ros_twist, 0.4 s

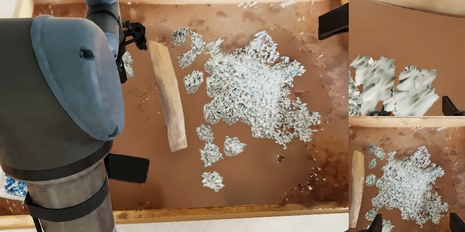R 380 -307 433, 49 0 -87, 1 -100 1, 88. L 623 124 12, 0 1 -100, -95 -31 0, 68. Camera 67 6 767, 46 -6 -89, -7 -100 3

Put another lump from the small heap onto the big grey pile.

right_twist: {linear: {x: 0.000, y: 0.000, z: 0.000}, angular: {x: 0.00, y: 0.00, z: 0.00}}
right_gripper: {position: 0.088}
left_twist: {linear: {x: 0.005, y: -0.014, z: 0.000}, angular: {x: 0.00, y: 0.00, z: 0.00}}
left_gripper: {position: 0.068}
